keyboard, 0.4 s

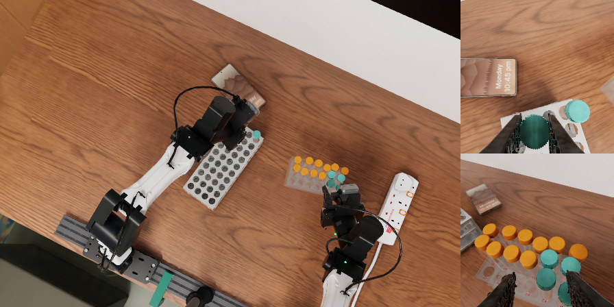R 264 1307 147, -13 45 88, 99 5 13, 38. L 32 1311 323, 56 74 37, 63 -9 -77, 21. Camera 1470, 0 98 18, 100 0 0

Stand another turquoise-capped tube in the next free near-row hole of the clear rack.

R> a35 r31 s17 q7 L> a4 r60 s3 x5
